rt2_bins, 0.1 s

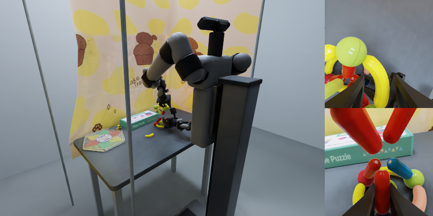R 467 -137 54, 98 10 -18, 8 -98 -16, 17. L 467 -168 164, -1 -49 -87, -82 -49 28, 39. Camera -452 658 607, 72 -60 -34, -64 -77 0

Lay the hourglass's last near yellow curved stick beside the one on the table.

0 128 128 128 128 128 128 255 128 128 128 128 128 128 140
